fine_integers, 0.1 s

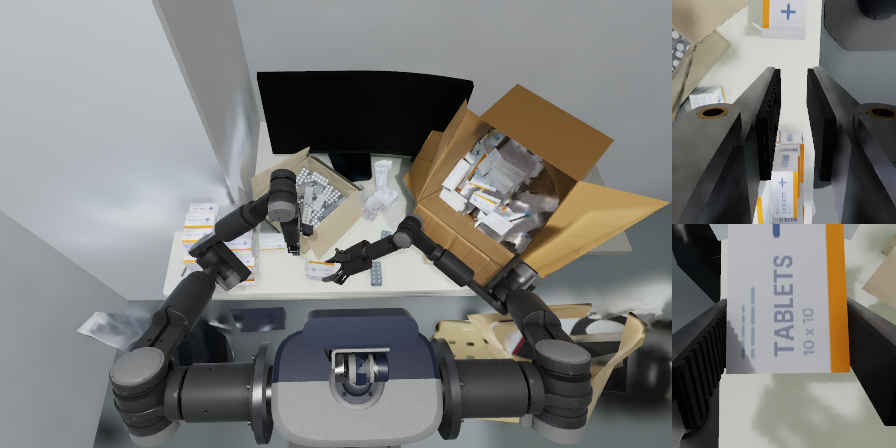R 414 58 57, 3 65 -76, 100 -6 0, 51. L 409 142 242, -2 0 -100, -100 0 2, 14. Camera -93 34 1283, 49 -1 -87, -2 -100 0
41353,5834,5690,-18722,-17645,-6822,5074,40935,14236,24166,22103,-22193,-233,1402

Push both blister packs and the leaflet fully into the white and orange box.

41237,12031,5587,-18907,-17559,-6904,4928,42777,19967,25830,21921,-21957,445,1359
